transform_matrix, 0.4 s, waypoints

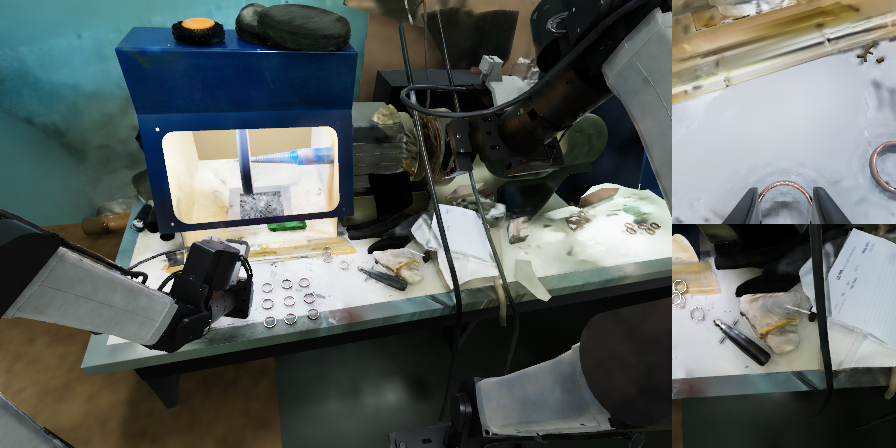R 277 -288 323, 48 2 -88, 1 -100 -1, 98. L 323 88 25, 71 -19 -68, -26 -97 1, 22. Camera -84 -3 569, 72 -17 -68, -16 -98 8
right matrix: 0.878 0.013 0.479 0.277 0.006 -1.000 0.016 -0.288 0.479 -0.011 -0.878 0.323; gripper: 0.098
left matrix: 0.658 -0.257 0.708 0.323 -0.170 -0.966 -0.192 0.088 0.734 0.006 -0.679 0.025; gripper: 0.022

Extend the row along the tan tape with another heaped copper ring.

right matrix: 0.877 0.013 0.480 0.277 0.006 -1.000 0.016 -0.288 0.480 -0.011 -0.877 0.323
left matrix: 0.634 -0.342 0.693 0.325 -0.237 -0.940 -0.247 0.075 0.736 -0.007 -0.677 0.017; gripper: 0.011
